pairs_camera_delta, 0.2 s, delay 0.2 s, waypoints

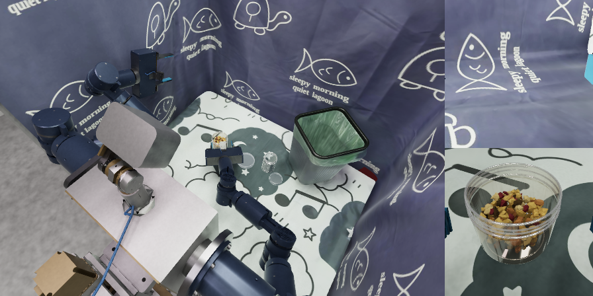R -3 -20 1169, -8 -46 89, 100 -8 5, 92. L -209 -316 955, 58 -41 70, -19 77 61, 92. Camera 1017, 0 -58 -82

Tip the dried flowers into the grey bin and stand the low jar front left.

R: position x=-6 y=-9 z=+21 rotation rx=-2.0 ry=+0.2 rz=+0.2 | L: position x=+0 y=+0 z=+0 rotation rx=-0.1 ry=+0.0 rz=+0.1 grip=-1
